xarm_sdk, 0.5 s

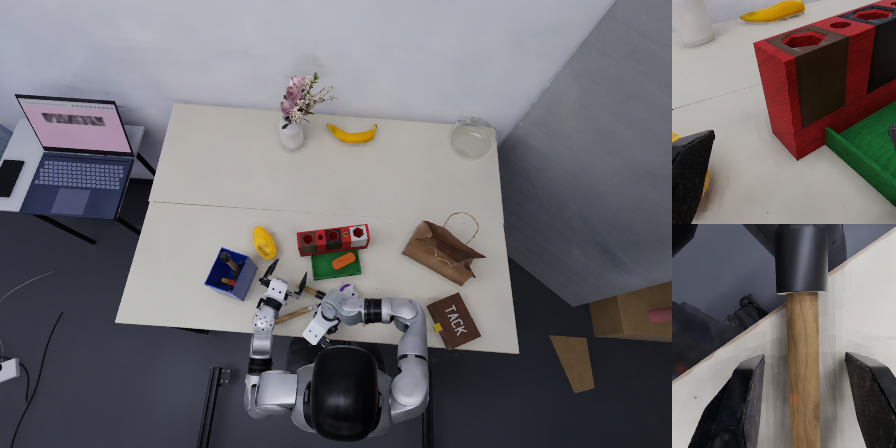R 157 62 17, -29 18 -94, 56 83 -1, 39. L 310 165 91, 94 -30 -16, -32 -94 -10, 86. Camera 66 27 1124, 35 2 -93, 8 -100 1
right.set_servo_cartesian([156.7, 61.8, 16.5, -179.1, -19.9, 145.7])
right.set_gripper_position(386)
left.set_servo_cartesian([310.4, 164.9, 90.7, -147.1, -79.0, -51.3])
left.set_gripper_position(850)

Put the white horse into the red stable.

right.set_servo_cartesian([153.7, 61.5, 13.7, -179.0, -20.2, 146.5])
right.set_gripper_position(379)
left.set_servo_cartesian([310.2, 164.9, 90.5, -147.2, -78.9, -51.2])
